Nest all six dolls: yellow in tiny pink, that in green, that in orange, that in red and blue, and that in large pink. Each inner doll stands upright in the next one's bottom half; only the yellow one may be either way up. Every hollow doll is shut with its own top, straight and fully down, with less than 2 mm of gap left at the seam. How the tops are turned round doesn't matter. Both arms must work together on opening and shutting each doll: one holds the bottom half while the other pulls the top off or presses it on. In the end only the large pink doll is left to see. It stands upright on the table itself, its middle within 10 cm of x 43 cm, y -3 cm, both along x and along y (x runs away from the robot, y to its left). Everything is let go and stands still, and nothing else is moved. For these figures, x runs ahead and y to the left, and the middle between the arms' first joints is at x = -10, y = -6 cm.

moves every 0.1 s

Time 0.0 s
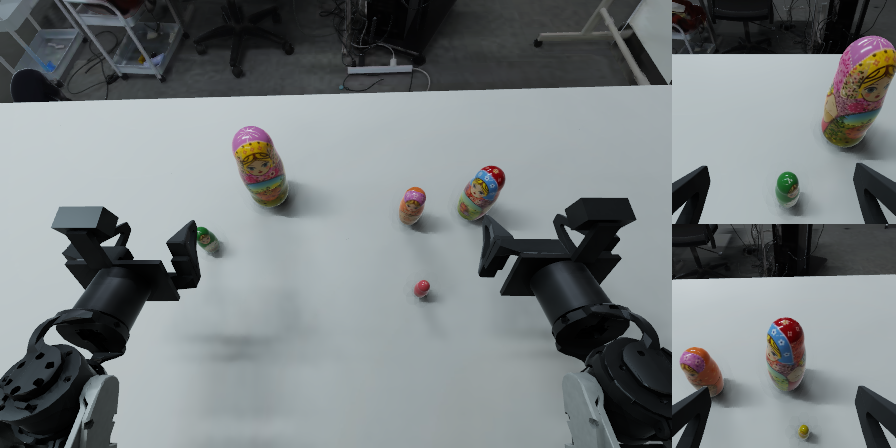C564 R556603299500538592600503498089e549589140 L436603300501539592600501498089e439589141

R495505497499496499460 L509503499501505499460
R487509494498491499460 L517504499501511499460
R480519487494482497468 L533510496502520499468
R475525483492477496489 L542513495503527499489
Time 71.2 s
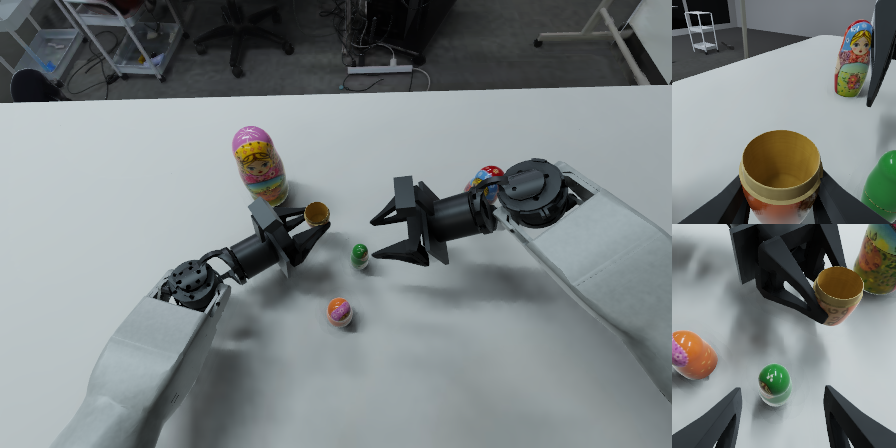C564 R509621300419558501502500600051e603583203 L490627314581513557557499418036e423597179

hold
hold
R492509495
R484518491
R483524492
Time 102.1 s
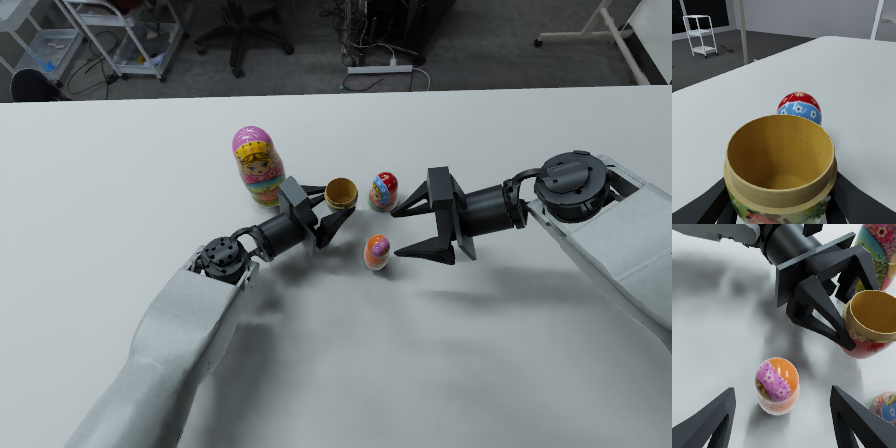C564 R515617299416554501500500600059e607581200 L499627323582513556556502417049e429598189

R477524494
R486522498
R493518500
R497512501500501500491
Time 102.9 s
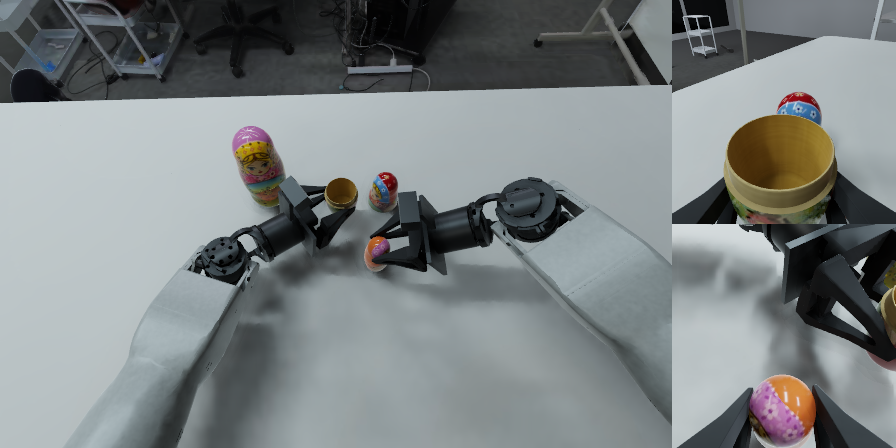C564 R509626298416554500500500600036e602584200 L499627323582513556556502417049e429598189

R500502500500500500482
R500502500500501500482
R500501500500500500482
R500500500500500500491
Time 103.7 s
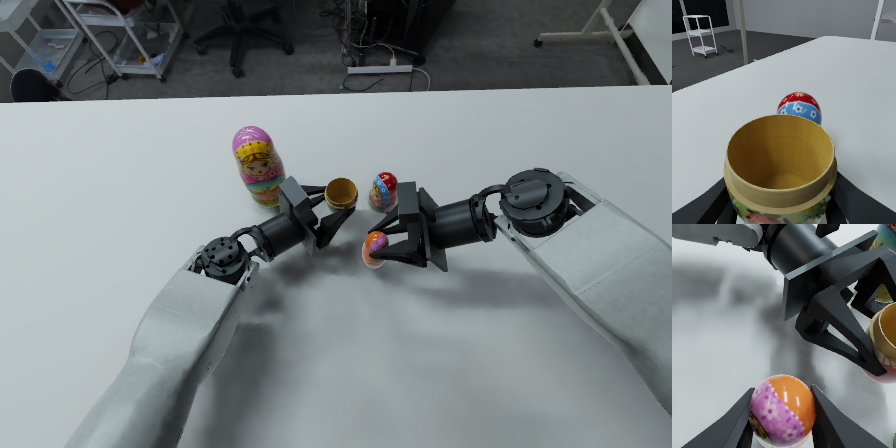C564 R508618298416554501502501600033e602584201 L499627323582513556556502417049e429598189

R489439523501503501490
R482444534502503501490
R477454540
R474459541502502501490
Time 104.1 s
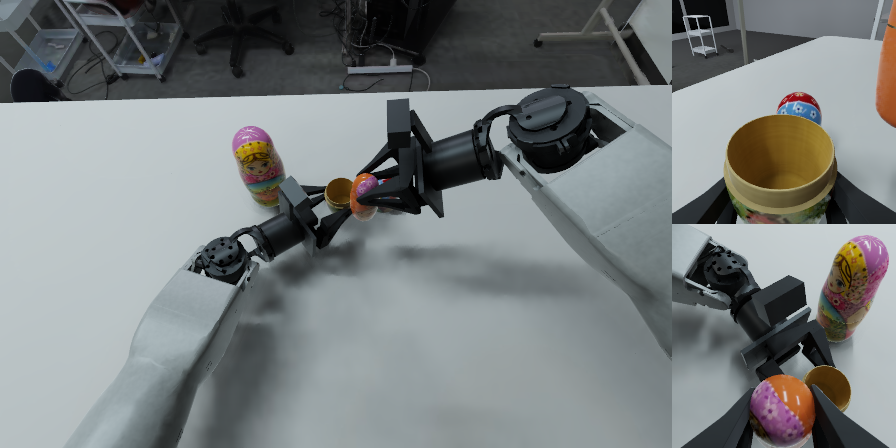C564 R502598311416554506507500600033e599583212 L499627323582513556556502417049e429598189

R478474537
R482485531501502501490
R490501518
R495512507
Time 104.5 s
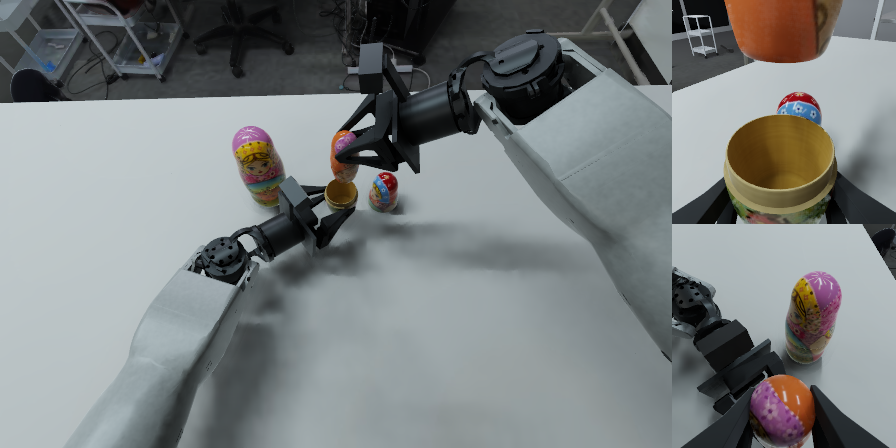C564 R497593322416553508509499600033e592583222 L499627323582513556556502417049e429598189

R498513500
R500508499
R499505499
R497505499
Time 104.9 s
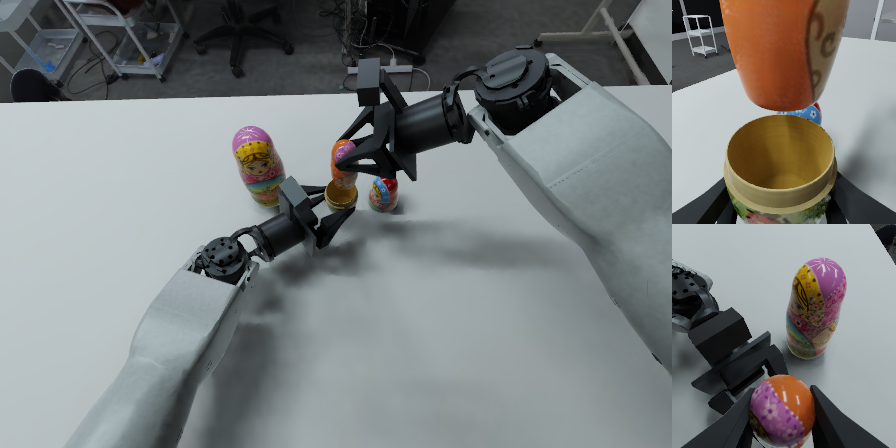C564 R497597322416553508509500600033e592584222 L499627323582513556556502417049e429598189

R497502500
R498502499
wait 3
R499501499
R497503498
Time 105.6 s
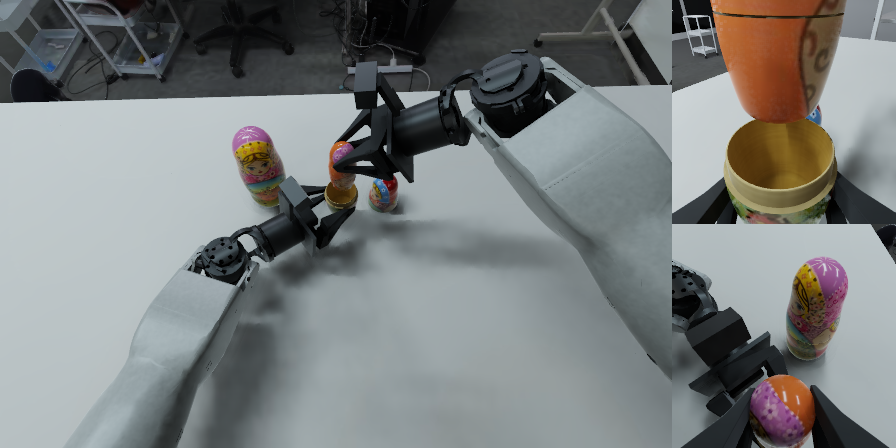C564 R496598322416553508509499600033e591584222 L499627323582513556556502417049e429598189

R498506499
R498509499
R499510500
R500510499
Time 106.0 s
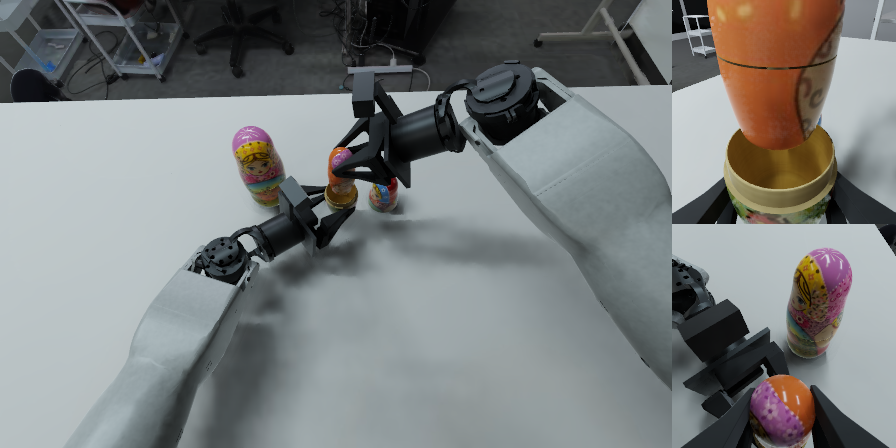C564 R495601322416553508509499600033e590585221 L499627323582513556556502417049e429598189

R500516499
R500524499
R499528499
R499526498
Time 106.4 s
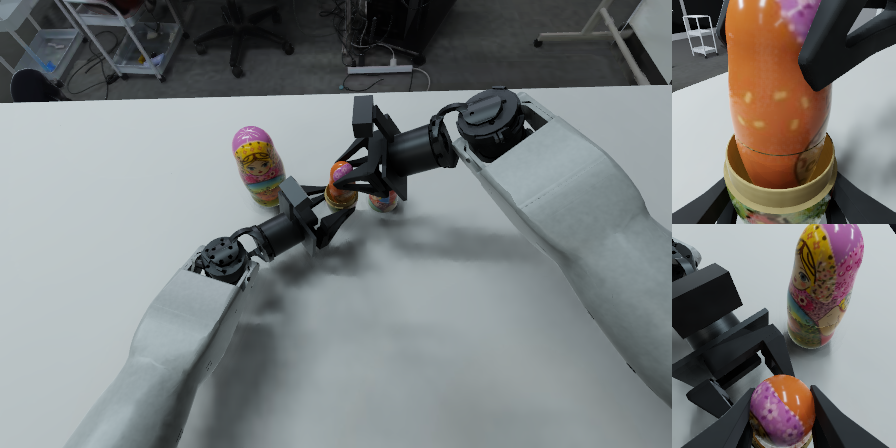C564 R495610321416553508509499600033e589586219 L499627323582513556556502417049e429598189

R499516499
R499509500
R499503501
hold
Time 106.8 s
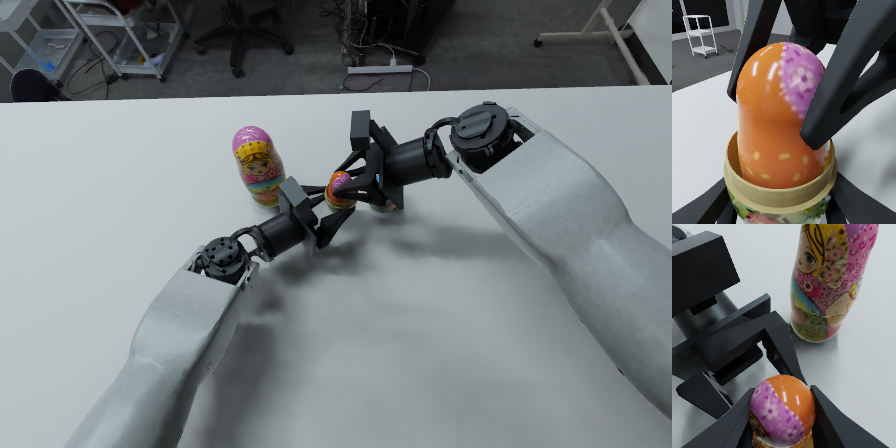C564 R495614321416553507509500600033e588586219 L499627323582513556556502417049e429598189

hold
hold
hold
R500499500500501500514
R500499500500501500514
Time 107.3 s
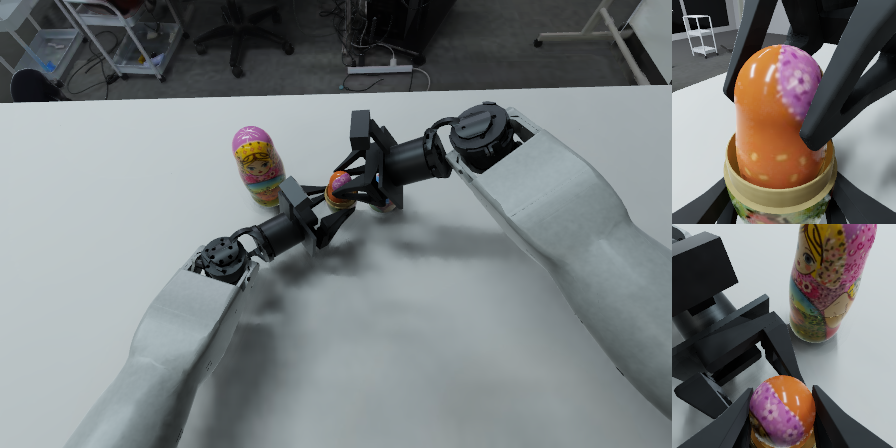C564 R495614321416553508509500600040e588586219 L499627323582513556556502417049e429598189

R500487499499500500511
R500474499
R516469505500500500525
R534471512501501499525
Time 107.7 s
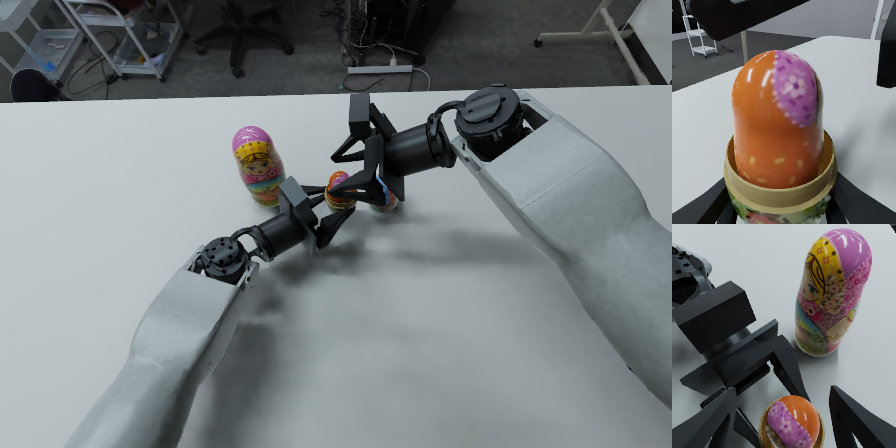C564 R496605321415552506508501600063e590585220 L499627323582513556556502417049e429598189

R553500518501501498513
R560527519
R553537516
R543534509
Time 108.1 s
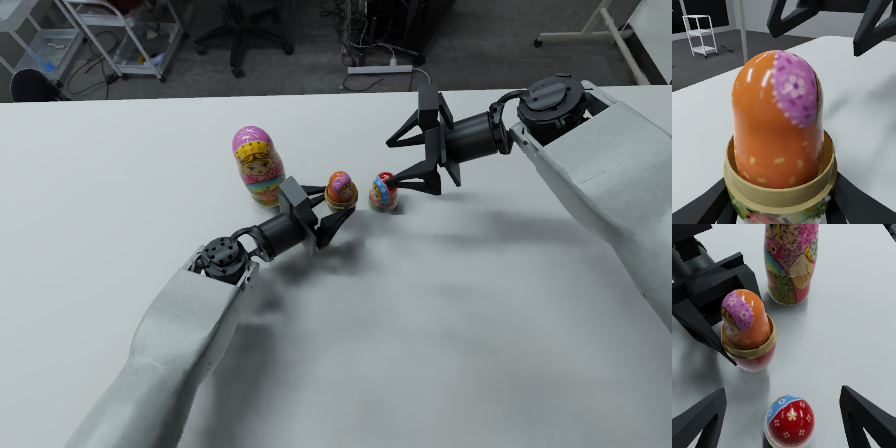C564 R517613328416554508509499600070e597581221 L499627323582513556556502417049e429598189

R530520507
R522514506
R515509504
R512504504
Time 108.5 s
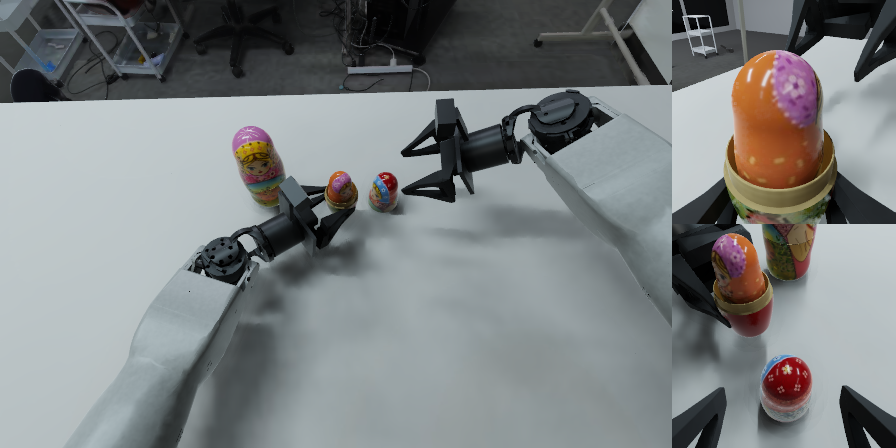C564 R523619329416553507508500600070e598581220 L499627323582513556556502417049e429598189

R507501503
R504499502
R503499501
R503499501
R503499501
R503499501
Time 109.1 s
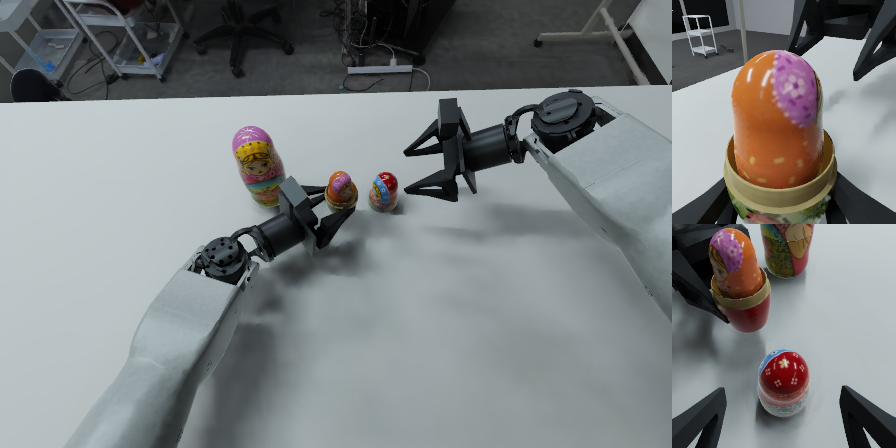C564 R524619329416554507509500600070e598581221 L499627323582513556556502417049e429598189

R503499501
R502499501
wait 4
R490506499
R481512499
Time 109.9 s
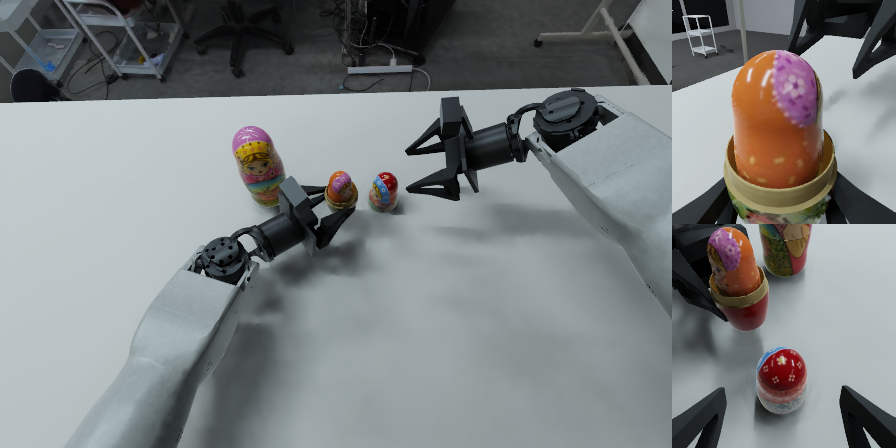C564 R524619330416554508509500600070e598581221 L499627323582513556556502417049e429598189

R475522500
R469529498
R477527499
R487521500
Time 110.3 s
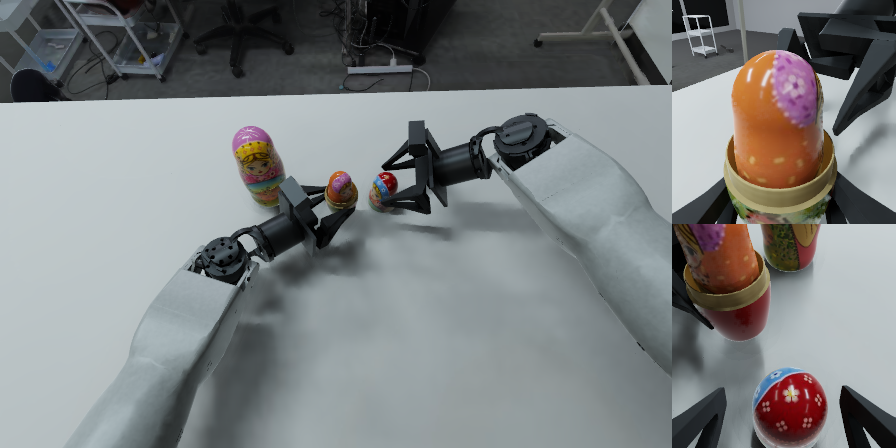C564 R515630329416554506508501600070e592584222 L499627323582513556556502417049e429598189

R495512501500501501460
R499507503501501500460
R498503501501500500460
R498502500500500500460
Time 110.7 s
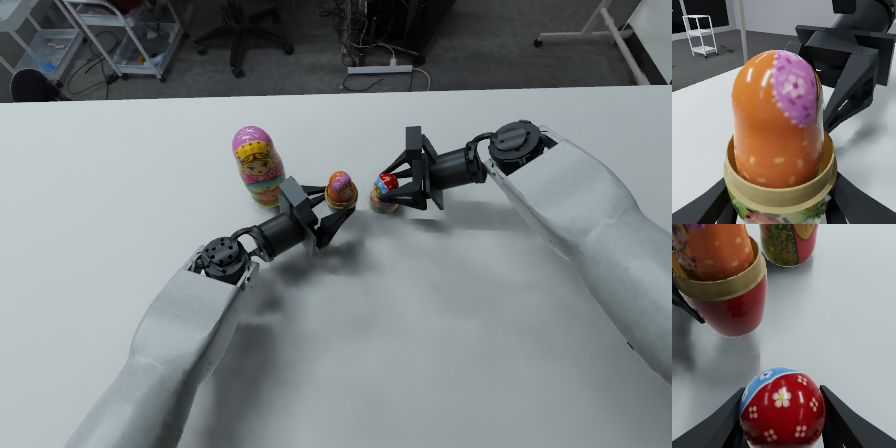C564 R515631329416553507509500600044e590584222 L499627323582513556556502417049e429598189

R499502500500500500460
R498502500500500500460
R498502500
R498502500
R499502500
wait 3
R500490500
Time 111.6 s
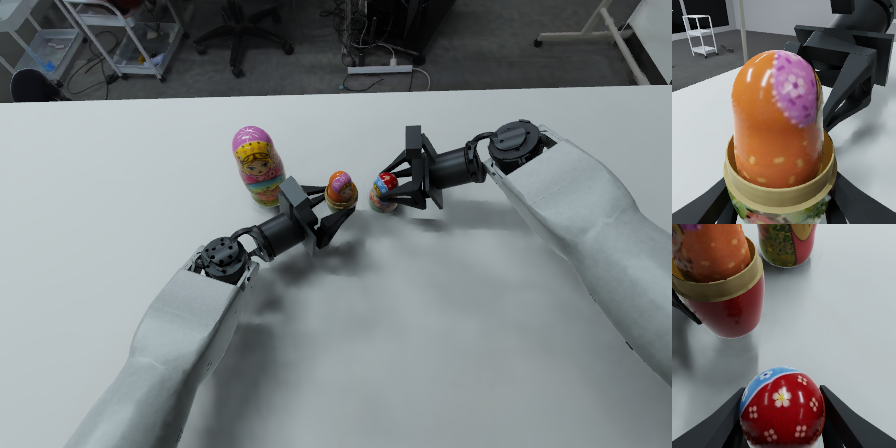C564 R515631330416553508509500600044e590584222 L499627323582513556556502417049e429598189

R501479500
R500457500
R501440500
R502431501
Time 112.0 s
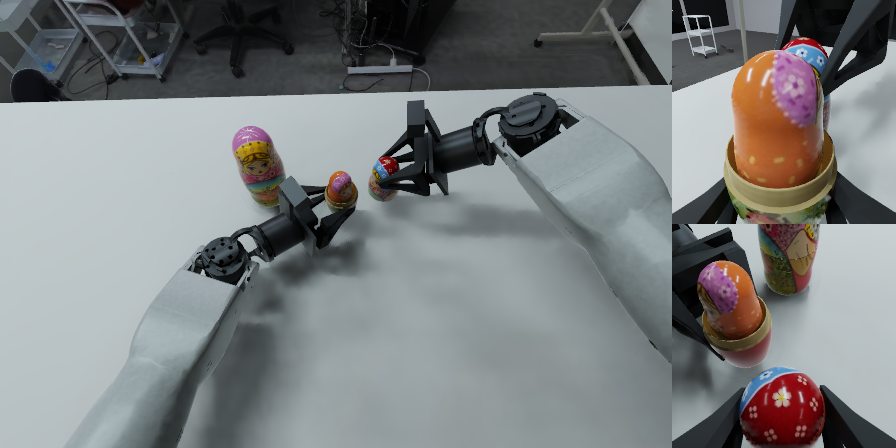C564 R514616329416554508510501600044e593583222 L499627323582513556556502417049e429598189

R501431500
R485440492
R470448485
R456469478
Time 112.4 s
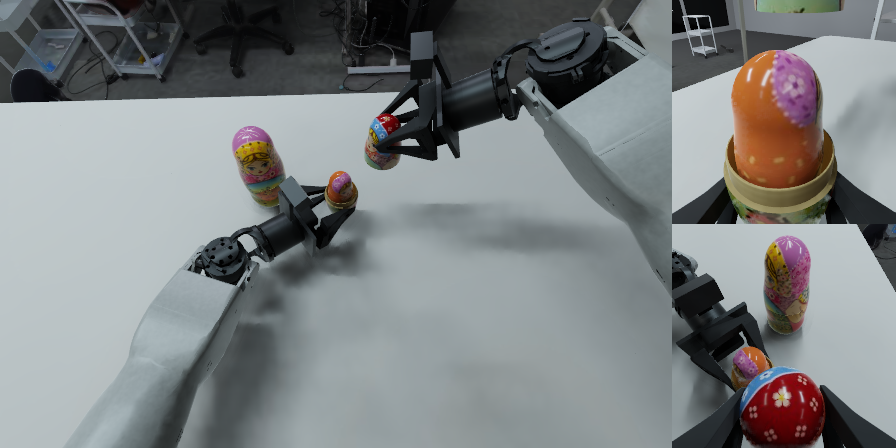C564 R509593328416554510511499599044e596580224 L499627323582513556556502417049e429598189

R447486474
R462511480
R480525487
R496527495
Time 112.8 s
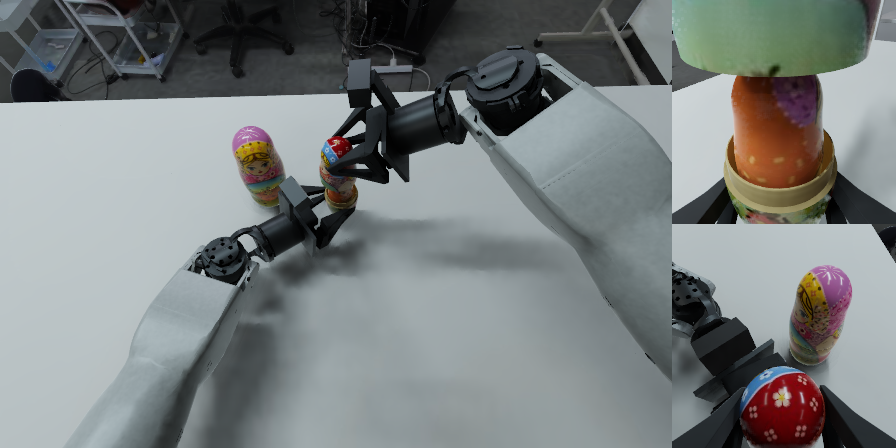C564 R495598321416553507509500600044e591584222 L499627323582513556556502417049e429598189

R503521500
R500511498
R499505499
R497503498
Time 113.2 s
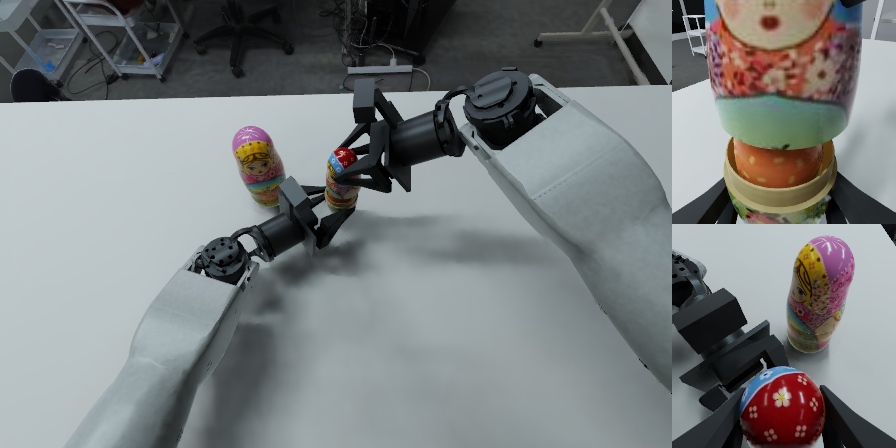C564 R496603322416554508510500600044e590585221 L499627323582513556556502417049e429598189

R496503498
R497502499
R498500499
R499499498
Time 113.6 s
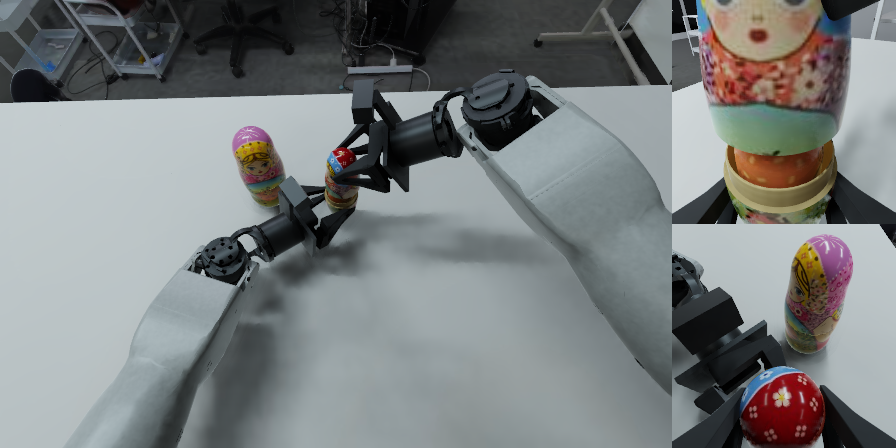C564 R496604322416554509510500600044e590585221 L499627323582513556556502417049e429598189

R499499498
R499498498
R499499498
hold
R499502498
R497503497
R498505498
R498507499
R499507500
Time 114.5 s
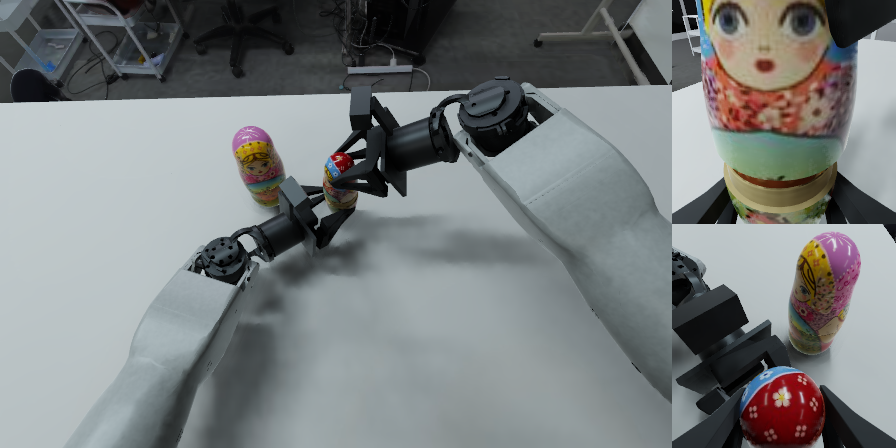C564 R495606321416553508509500600044e589585220 L499627323582513556556502417049e429598189

R500509500
R500508500
R499507500
R499508499
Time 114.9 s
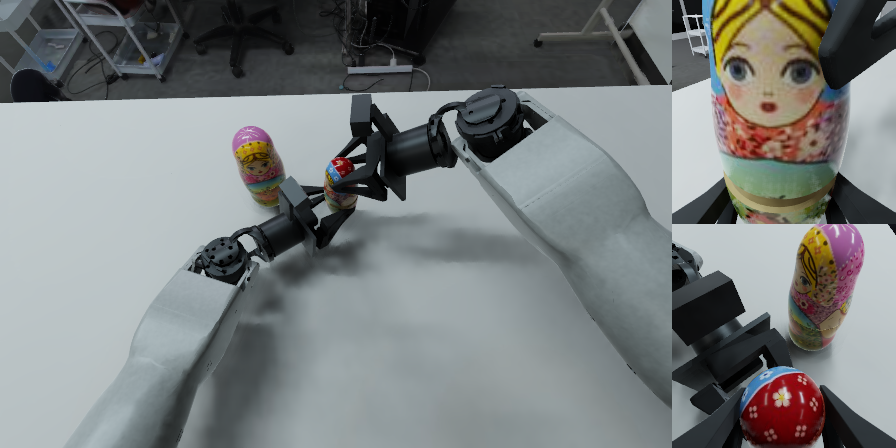C564 R495608321416553508509500600044e589586219 L499628323582513556556502418049e429598189

R499510498499500500490
R499507498
R499504499
R499502499
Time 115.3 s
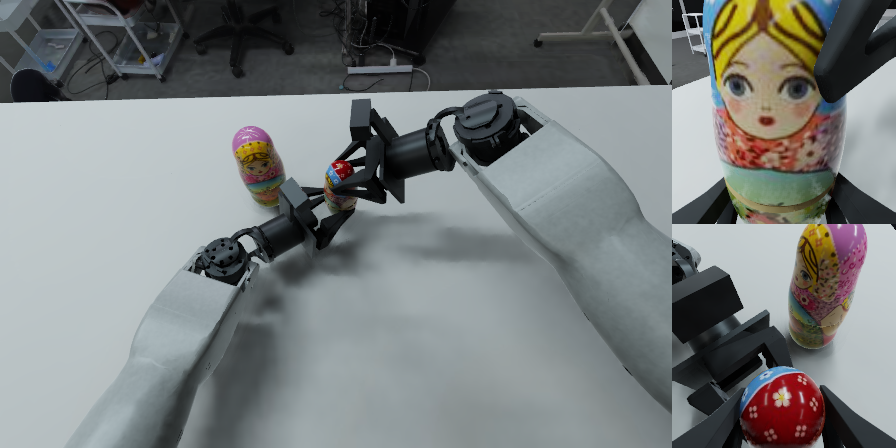C564 R495610321416553508510500600044e589586219 L499628323582514556556502417049e429598189

R500502499
R500502499
R500502499
R500502499
R500502499
R500502499
hold
R500504500500505500490
R500506500499510500490
R500508498499513499490
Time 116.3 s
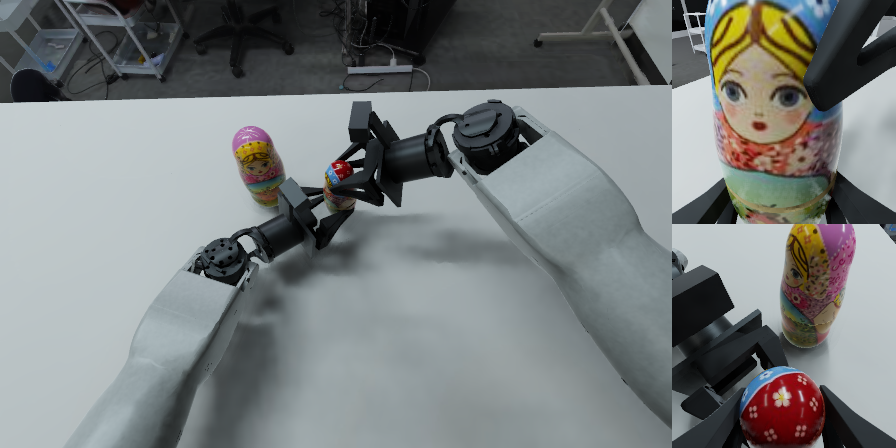C564 R495611322416553516518500598044e588587216 L499628323581514557557502418049e429598188

R500507497499512499490
R500504497499507500490
R500503497
R501502498
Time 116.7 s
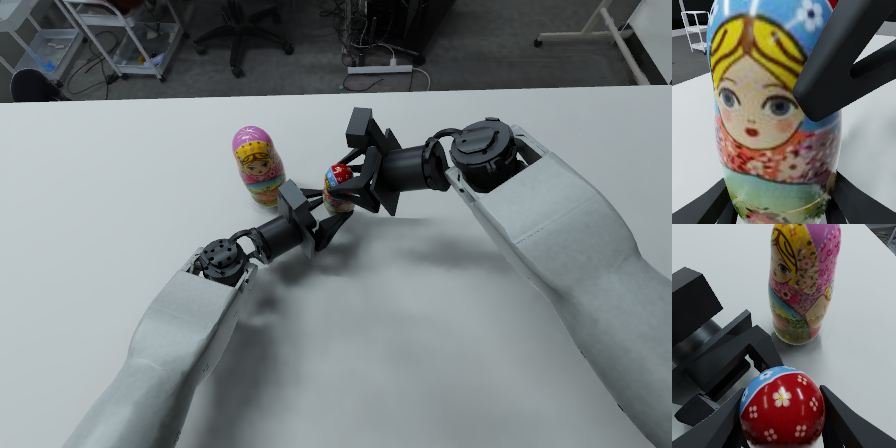C564 R495612321418552523527500596044e586589211 L498629322582514556556502417049e428598188

R501502499 L500498501
R501502499
R501502499
R501502499
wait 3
R500496501501500499490
R500491501
R500491501 L500500501501500500528
R499491501 L500502500500500500528
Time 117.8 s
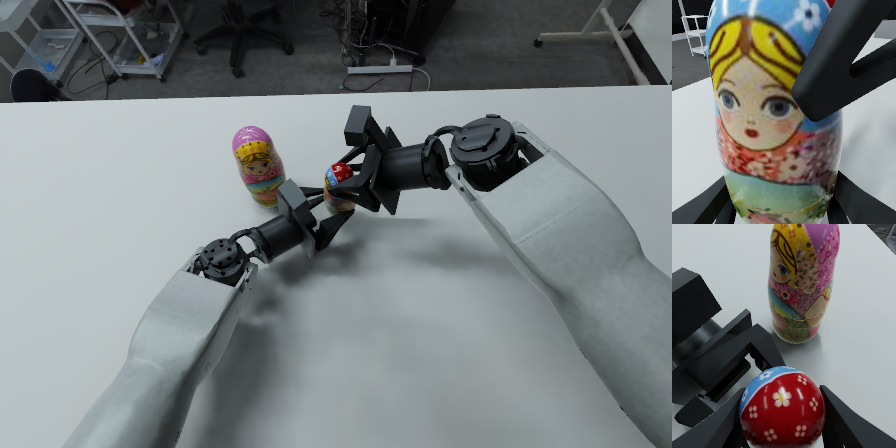C564 R495611321419554523528500596044e586590211 L499627322582512556556503417060e428598188

R490492495 L490501493499500501525
R482491491 L479503484498500502506
R462490478502499502490 L459504469
R445488467502499503490 L443512456497500502500
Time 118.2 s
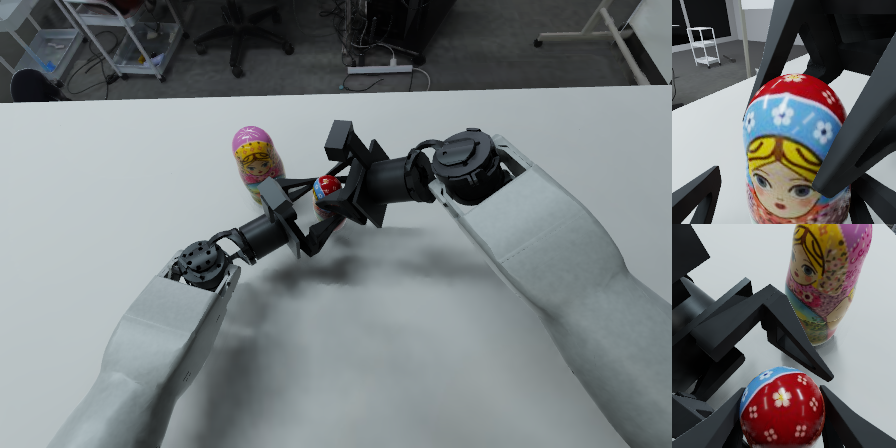C564 R487613315421556523528500596044e583591208 L490621318582509557557504418075e423597182

R438489462502498504490 L435517450497499502500
R442491463501499504490 L437517449497500503500
R460500476501500503490 L441514451497500503500
R472508485501500503490 L442512453497500502500
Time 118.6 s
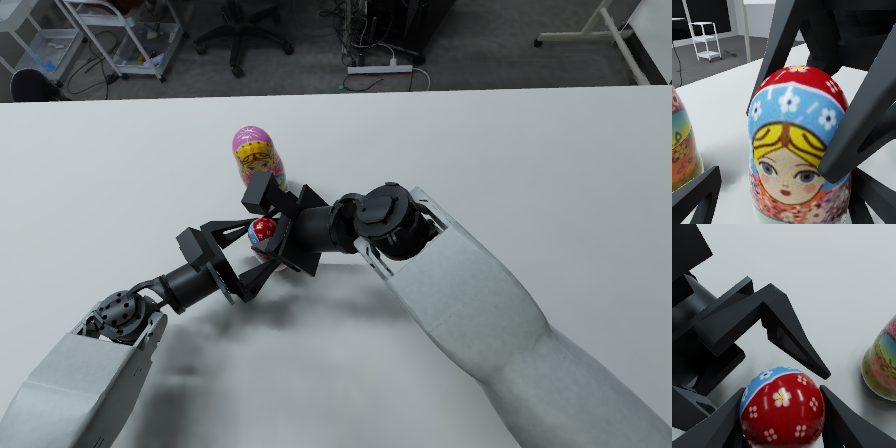C564 R466615299419554521526502597044e574595201 L466623301582510557557503418076e409592166

R488512497 L450511461
R498514504 L458511466
R499505506 L472510473
R500503506 L480509479
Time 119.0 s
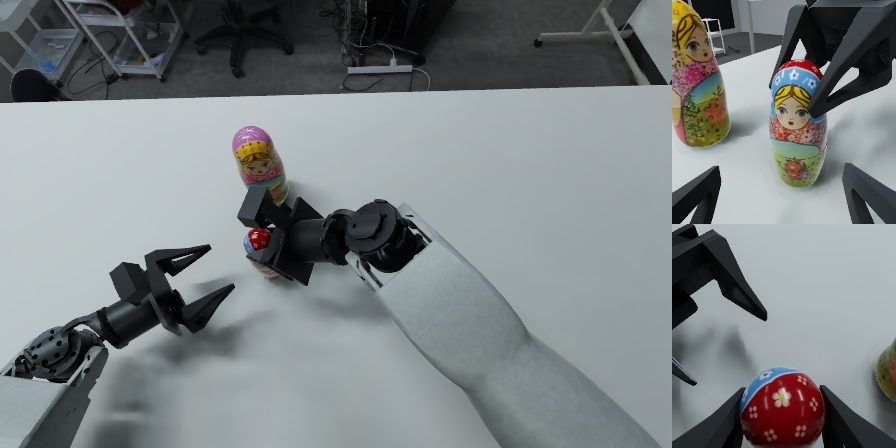C564 R464619299418553521525501597044e572596199 L451624292581512558558504418076e400586157

R502502506501501500516 L487508485
R503501506501501500516 L492508488
R503500506501501500514 L495508492
R501496505 L496507495
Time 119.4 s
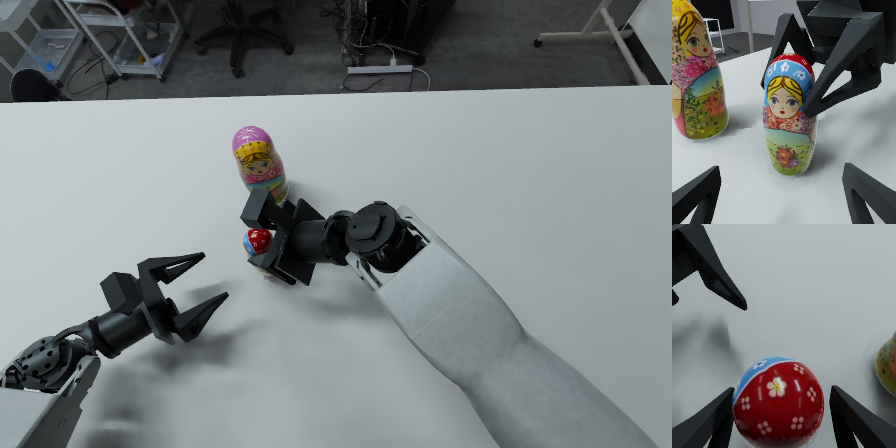C564 R464622300419554522526501596058e572596199 L449624289581511557557503418076e399585154

R501494505 L497507495
R500493505 L498507495
R501495504 L498507495
R500497502 L499506496
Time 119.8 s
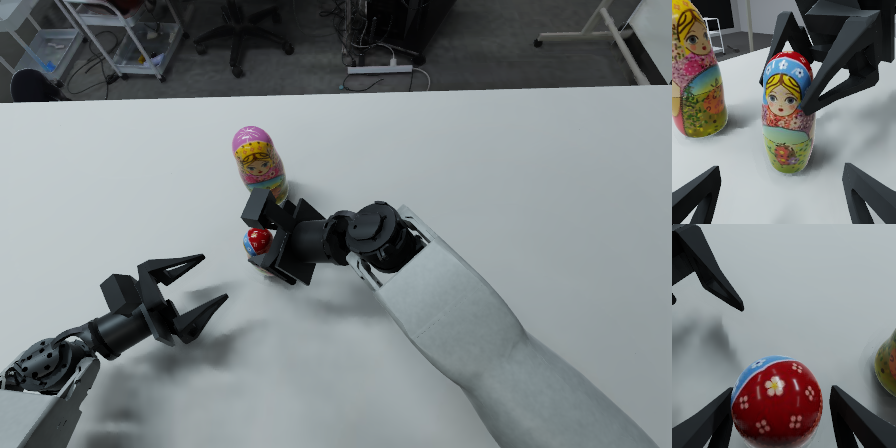C564 R465622300419554522527501596058e572596199 L449625288581512557557503418076e399585154

R500497502 L499504498
R500497501 L499502499
R500498501
hold
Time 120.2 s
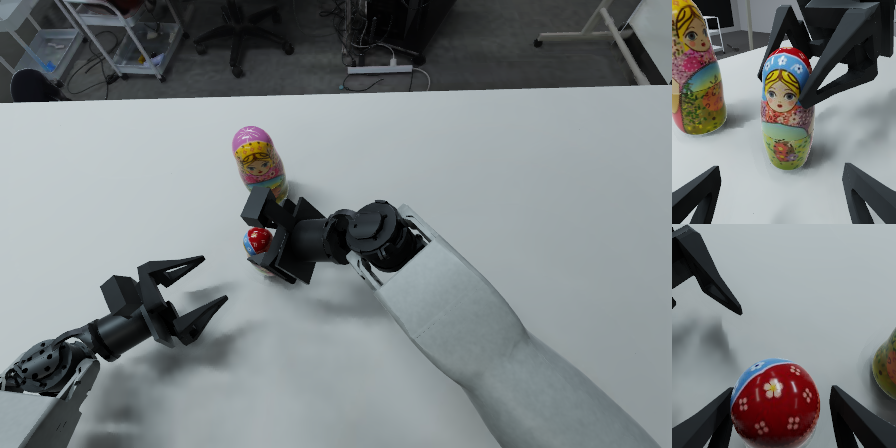C564 R464621300418553522526501596058e572596199 L448625288581512557557502418076e399585154

hold
hold
R500490500 L500490502499501502515
R500480500 L500480505497501505515
